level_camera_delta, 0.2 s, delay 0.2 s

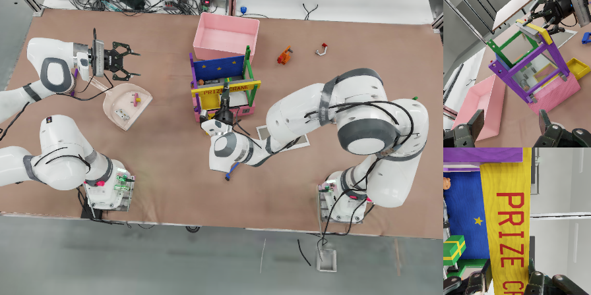R 26 842 545, 8 -1 100, -1 -100 -1, 42. L -329 800 624, 88 44 17, -12 55 -82, 68. Camera 1090, 1 95 32, 100 -1 0

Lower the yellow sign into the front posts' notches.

R492501499500501497459 L500500500500500500501
